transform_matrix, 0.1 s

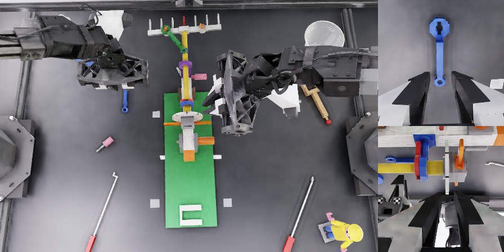R 71 -36 171, -1 58 -82, -100 -3 -1, 12. L 159 161 62, 0 0 -100, 0 -100 0, 21. Camera -156 -7 800, 29 1 -96, -1 -100 -1
right matrix: 0.028 -1.000 -0.008 0.071 -0.816 -0.028 0.578 -0.036 -0.578 -0.009 -0.816 0.171; gripper: 0.012
left matrix: 1.000 0.004 -0.003 0.159 0.004 -1.000 -0.004 0.161 -0.003 0.004 -1.000 0.062; gripper: 0.021

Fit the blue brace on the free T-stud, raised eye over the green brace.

right matrix: 0.029 -1.000 -0.008 0.071 -0.815 -0.029 0.578 -0.036 -0.578 -0.010 -0.816 0.171; gripper: 0.013
left matrix: 1.000 0.004 -0.003 0.159 0.004 -1.000 -0.005 0.161 -0.003 0.005 -1.000 0.060; gripper: 0.023
